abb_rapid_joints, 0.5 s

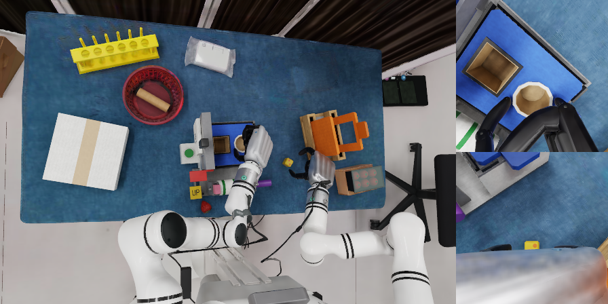R joints 51 -107 21 -105 -3 108 -44, 377 -199 63, 26 43 -86, 85 -52 0, 56, tips -14 89 128, -29 135 148, -26 72 85, -38 80 64, -56 81 57. L joints -79 -104 -17 -91 12 63 92, 432 -13 91, 0 0 -100, 72 -70 0, 56, tips 27 88 121, 48 140 139, 41 79 83, 54 82 67, 68 86 54. Camera 348 258 949, 6 -25 -97, 0 -97 25
T_ROB_R: MoveAbsJ [51.2,-106.6,21.0,-105.4,-2.9,108.3,-44.5], vmax, fine, tool0;
T_ROB_R: g_MoveTo 56.0;
T_ROB_R: Set_thumb [-13.7,89.4,128.2];
T_ROB_R: Set_index [-28.5,134.8,147.9];
T_ROB_R: Set_middle [-25.9,71.6,85.4];
T_ROB_R: Set_ring [-37.6,79.9,64.4];
T_ROB_R: Set_little [-55.8,81.0,57.0];
T_ROB_L: MoveAbsJ [-79.1,-103.6,-17.2,-90.8,12.4,63.2,92.3], vmax, fine, tool0;
T_ROB_L: g_MoveTo 56.0;
T_ROB_L: Set_thumb [27.3,88.4,121.0];
T_ROB_L: Set_index [48.2,139.5,138.7];
T_ROB_L: Set_middle [40.6,79.1,83.1];
T_ROB_L: Set_ring [53.7,81.6,66.8];
T_ROB_L: Set_little [68.0,85.5,54.2];

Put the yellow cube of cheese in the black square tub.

T_ROB_R: MoveAbsJ [50.4,-112.2,17.9,-93.8,-5.2,101.9,-41.6], vmax, fine, tool0;
T_ROB_R: g_MoveTo 52.7;
T_ROB_R: Set_thumb [-13.8,89.3,128.4];
T_ROB_R: Set_index [-28.5,135.3,147.9];
T_ROB_L: MoveAbsJ [-75.3,-88.8,-18.0,-109.2,11.4,58.8,91.8], vmax, fine, tool0;
T_ROB_L: g_MoveTo 63.3;
T_ROB_L: Set_thumb [27.2,88.8,120.6];
T_ROB_L: Set_index [48.3,139.0,138.6];
T_ROB_L: Set_middle [40.5,79.1,83.0];
T_ROB_L: Set_little [68.0,85.5,54.3];
